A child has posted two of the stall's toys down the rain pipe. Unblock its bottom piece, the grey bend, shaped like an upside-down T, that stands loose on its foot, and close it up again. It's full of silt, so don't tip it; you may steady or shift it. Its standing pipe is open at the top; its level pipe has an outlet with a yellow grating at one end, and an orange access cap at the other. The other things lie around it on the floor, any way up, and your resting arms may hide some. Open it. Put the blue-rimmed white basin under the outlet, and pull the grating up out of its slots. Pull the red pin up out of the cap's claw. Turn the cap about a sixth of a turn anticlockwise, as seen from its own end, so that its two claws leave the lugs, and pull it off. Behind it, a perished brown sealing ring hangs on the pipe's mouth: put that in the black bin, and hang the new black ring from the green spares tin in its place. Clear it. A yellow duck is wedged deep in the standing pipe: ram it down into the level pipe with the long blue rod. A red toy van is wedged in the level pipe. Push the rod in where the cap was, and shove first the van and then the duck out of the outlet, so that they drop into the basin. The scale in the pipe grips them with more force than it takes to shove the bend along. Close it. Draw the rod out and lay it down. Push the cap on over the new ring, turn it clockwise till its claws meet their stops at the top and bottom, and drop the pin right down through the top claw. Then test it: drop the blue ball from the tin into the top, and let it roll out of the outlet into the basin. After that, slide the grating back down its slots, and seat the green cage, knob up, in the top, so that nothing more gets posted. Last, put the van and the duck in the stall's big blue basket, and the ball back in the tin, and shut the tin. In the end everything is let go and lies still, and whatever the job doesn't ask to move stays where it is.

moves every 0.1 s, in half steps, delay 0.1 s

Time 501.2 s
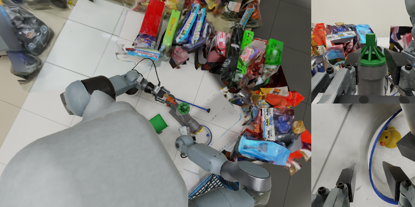C581 R557790233527596503595473514038e585648203 L530722288586487450450499413033e402686282

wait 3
R500500500500500500463
R500500500500500500463
R500500500500500500475
R500500500500500500494
hold
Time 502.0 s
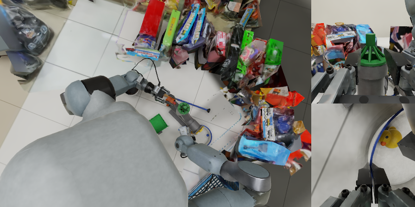C581 R557790233527596503595473514003e585648203 L530722288586487450450499413033e402686282

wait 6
R503498495500490500499
R506498487502480501499
R511498478500472500499
R518498474499470497498
R519496472498468499499
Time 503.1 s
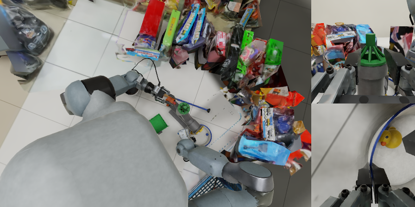C581 R559790231526596508592473529003e586645203 L530722288586487450450499413033e402686282

R517496473500466500499
R520498475498466499499
R520498475498468499499
R522498478500468500499e509478494
R523498477498468499499e508480486
